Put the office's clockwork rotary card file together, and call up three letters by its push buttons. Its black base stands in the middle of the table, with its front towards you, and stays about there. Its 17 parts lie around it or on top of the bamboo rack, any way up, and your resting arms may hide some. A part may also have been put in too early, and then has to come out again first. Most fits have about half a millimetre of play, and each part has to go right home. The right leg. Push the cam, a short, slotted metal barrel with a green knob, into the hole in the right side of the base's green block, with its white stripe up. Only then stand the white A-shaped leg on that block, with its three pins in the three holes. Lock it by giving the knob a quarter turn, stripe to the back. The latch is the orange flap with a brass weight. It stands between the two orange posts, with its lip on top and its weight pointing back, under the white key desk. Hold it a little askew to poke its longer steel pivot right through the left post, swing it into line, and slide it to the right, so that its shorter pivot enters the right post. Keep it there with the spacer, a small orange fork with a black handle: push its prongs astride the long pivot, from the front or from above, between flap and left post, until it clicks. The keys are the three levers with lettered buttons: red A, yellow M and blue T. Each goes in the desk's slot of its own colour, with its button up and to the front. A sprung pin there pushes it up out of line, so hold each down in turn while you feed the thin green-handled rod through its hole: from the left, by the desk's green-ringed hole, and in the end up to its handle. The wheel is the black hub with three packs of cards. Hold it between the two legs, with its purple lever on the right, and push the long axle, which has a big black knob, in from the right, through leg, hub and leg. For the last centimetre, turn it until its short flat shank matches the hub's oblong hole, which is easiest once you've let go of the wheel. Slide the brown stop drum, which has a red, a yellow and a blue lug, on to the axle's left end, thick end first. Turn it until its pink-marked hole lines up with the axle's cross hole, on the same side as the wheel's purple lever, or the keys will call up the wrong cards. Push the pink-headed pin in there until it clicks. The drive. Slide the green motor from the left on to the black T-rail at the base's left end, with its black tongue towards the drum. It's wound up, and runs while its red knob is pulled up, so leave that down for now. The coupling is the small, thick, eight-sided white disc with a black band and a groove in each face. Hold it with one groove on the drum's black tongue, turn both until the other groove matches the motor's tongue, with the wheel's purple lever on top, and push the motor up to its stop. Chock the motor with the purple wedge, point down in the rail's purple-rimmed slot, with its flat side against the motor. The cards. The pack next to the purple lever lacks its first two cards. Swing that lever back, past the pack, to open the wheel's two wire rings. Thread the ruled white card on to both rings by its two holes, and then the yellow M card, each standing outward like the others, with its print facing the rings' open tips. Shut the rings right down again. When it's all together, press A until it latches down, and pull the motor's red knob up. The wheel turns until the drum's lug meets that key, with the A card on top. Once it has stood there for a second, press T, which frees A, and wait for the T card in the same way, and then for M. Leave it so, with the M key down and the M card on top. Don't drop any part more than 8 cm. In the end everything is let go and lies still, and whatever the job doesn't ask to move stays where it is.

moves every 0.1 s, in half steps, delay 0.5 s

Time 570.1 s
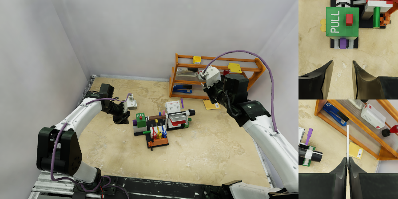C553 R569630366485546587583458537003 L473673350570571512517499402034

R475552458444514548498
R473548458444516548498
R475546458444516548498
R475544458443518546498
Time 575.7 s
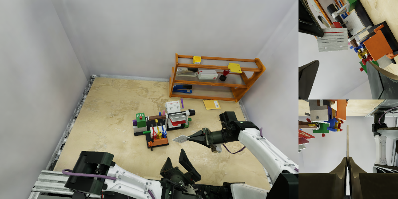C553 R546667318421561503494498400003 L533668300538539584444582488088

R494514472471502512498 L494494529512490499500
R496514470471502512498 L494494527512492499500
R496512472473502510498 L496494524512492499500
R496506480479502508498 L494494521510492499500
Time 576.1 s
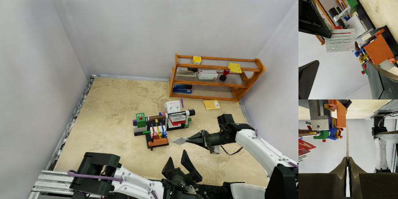C553 R546670319421561504494499400003 L535669302539537585443582491088

R497498488488502505498 L495492514510492497500
R500498494494502502498 L495492510508492497500
L495490508508494497500
L493490509508494497500
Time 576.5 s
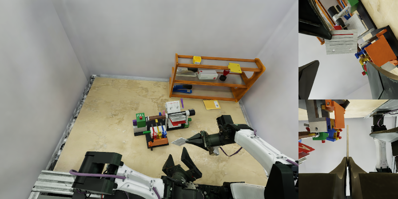C553 R545672316419558500494491401003 L535670305538536586443582491088

L493490509508494497500
L493490509508494497500
L492492507508494497500
L494494504506496500500
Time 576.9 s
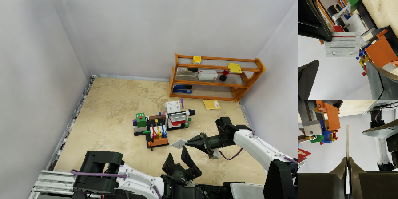C553 R545672315417556497494485401003 L535671306537535586443581491088

L496498502
hold
hold
hold
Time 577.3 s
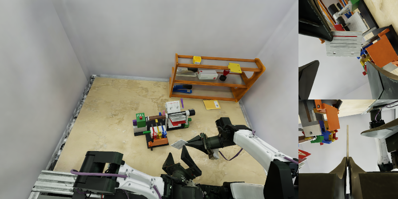C553 R545672314417556497494485401003 L535670306537533587444582492088

hold
hold
L509506511
L516510523
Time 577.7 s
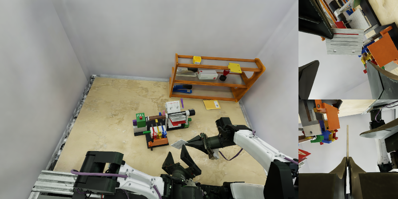C553 R545672315417556497493485401003 L534669307535531588444583493088

L516510523
L516510523
L517508517
L519508513496504498500
L519510513496504498500
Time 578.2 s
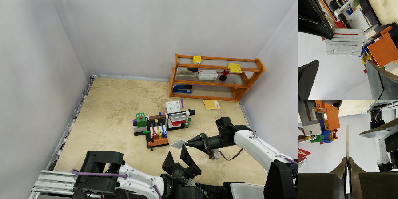C553 R545672315417556497493486401003 L535669307535531588444582493088

L519512513496506498500
L521506508496506496500
L519506509494506496500
L517508509494506498500
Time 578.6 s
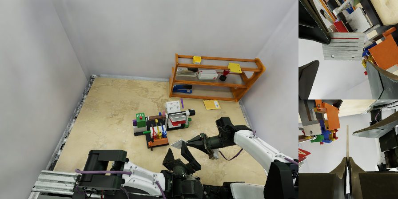C553 R545672315417556497493486401003 L535670312533530590443582493088

L515508507494506498500
L514506503496506498500
L514504499496506498500
L514504497496506498500
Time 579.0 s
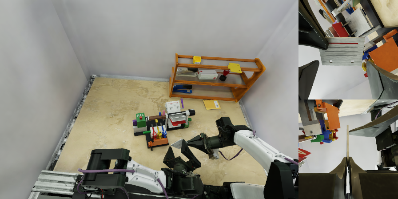C553 R545672315417556498493486401003 L536672315532529590443582493088

L512506495494506498500
L512504495494506498500
L510504497496506498500
L508502497
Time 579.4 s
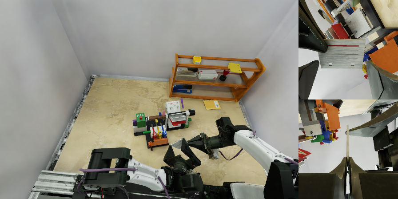C553 R545672315418557498493486401003 L536672316531530590443582493088

L506500498
hold
hold
hold
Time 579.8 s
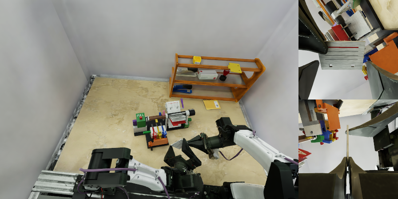C553 R545672315418557498493486401003 L537673316533531589443582493088

hold
L500498500500500500473
L498498500500500500473
L498498500500500500479
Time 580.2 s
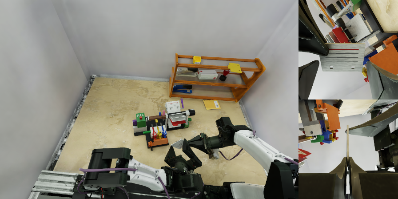C553 R545672315418557498493486401003 L538673316534532588443582493088

L498498500500500500486
L498498500500498500486
L498498500500500500486
hold
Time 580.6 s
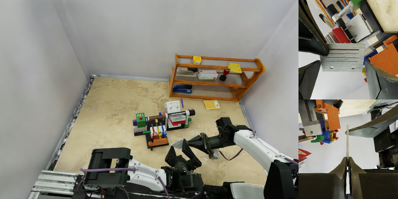C553 R545672315418557498493486401003 L538673316534532588443582493075

hold
hold
hold
R500500500500500500516
R500500502500500500516
R500500500500500500514
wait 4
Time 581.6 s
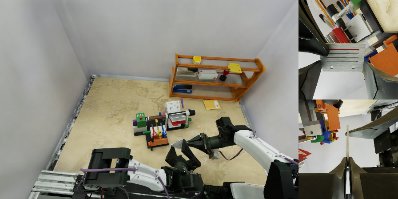C553 R545672315418557498493486401016 L538673316534532588443582493075

R519486492500496500500
R541472485500492500500
R556462498510490495500
R557456512519484492500
R543464517531476488500
R531474516537470483500
R523482516541468479500
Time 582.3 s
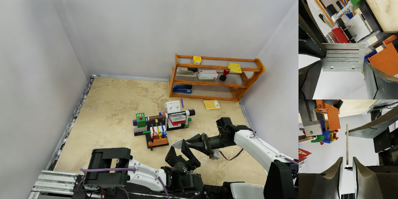C553 R547672314418557498492486401017 L538673316534532588443582493075

R522482520542466479500
R524484526544468477500
R524486530544468477500
R526488530544468475500
